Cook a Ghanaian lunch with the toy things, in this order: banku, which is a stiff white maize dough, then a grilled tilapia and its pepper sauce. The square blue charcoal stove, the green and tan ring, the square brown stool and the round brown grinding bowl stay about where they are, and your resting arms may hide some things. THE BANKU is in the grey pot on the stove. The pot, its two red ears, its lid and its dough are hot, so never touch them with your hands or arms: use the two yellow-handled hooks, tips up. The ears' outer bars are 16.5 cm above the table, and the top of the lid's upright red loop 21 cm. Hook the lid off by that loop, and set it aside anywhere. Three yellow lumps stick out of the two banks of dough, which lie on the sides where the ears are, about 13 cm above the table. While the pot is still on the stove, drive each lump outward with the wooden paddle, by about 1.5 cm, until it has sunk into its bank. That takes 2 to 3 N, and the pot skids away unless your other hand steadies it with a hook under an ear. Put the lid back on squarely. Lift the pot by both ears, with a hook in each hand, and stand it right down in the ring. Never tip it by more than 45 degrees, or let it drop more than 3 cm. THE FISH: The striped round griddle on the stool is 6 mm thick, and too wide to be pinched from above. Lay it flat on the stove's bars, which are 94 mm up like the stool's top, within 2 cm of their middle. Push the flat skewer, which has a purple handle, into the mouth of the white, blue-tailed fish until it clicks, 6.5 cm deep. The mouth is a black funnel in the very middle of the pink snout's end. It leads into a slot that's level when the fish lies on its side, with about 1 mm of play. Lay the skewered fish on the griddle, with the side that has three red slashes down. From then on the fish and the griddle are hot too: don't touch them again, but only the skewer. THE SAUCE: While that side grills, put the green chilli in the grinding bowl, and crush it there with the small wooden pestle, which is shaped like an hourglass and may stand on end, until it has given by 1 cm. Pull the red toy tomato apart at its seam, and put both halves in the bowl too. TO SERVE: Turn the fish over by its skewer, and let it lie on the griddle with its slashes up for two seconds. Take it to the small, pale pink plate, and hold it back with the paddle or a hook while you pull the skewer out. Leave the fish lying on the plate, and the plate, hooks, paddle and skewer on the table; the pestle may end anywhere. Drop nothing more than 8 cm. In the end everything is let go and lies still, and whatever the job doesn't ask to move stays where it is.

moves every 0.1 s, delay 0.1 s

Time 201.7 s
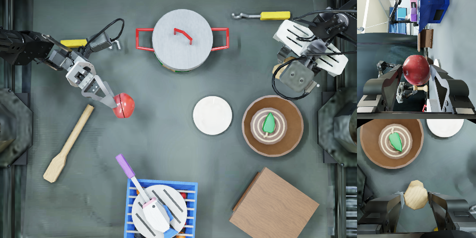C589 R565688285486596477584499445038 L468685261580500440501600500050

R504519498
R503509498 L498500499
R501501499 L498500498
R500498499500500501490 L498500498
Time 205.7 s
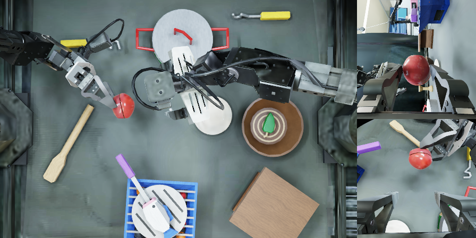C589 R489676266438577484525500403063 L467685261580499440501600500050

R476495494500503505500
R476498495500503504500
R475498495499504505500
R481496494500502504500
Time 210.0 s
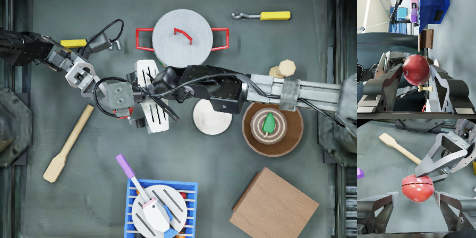C589 R472685263435575485521499402063 L467685261580499440501600500050

R491498498
R493497498
R494493498501501503500
R497494497
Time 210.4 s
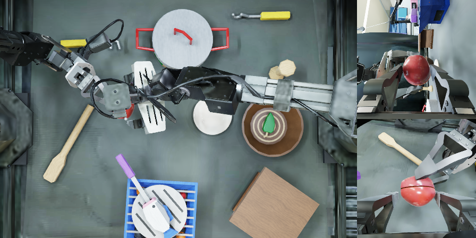C589 R470687263435574486521499402063 L467685261580499440501600500050

R499495497500500501500
R500496497
R500495498
R500495499
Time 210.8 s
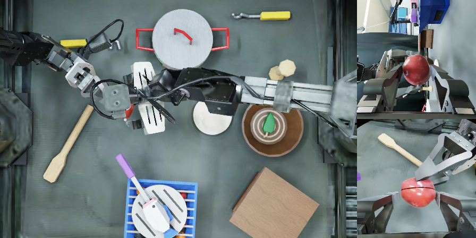C589 R470687262434574486521499402064 L467685261580499440501600500050

R499494498
R499495499
R499495498
R499495499
R499495499
R500496498
R499494499
R499495498
R500496499
R499495499
R499496499
R500497499
R500496499
R499495499500500501460
R499495499500500501460
R499495497500500501460
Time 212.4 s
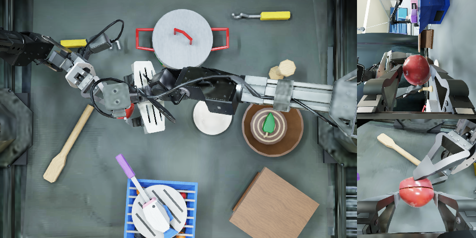C589 R470687263434574486520499402057 L467685260580499440501600500050

R499496496500499501460
R499495497500500501460
R508496502
R516494506500501502490
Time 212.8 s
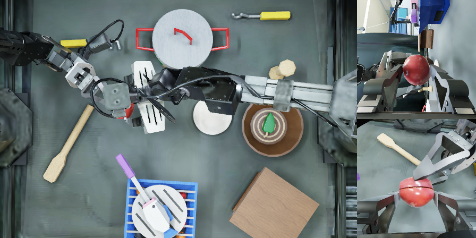C589 R470687263434574486520499402057 L467685260580499440501600499050

R522495506
R522495505
R521494507
R520495508
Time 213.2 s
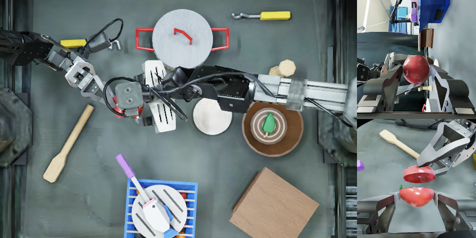C589 R477687263434574485520498402057 L467685261580499440501600500050

R514495507
R512497506
R512497505
R512497505
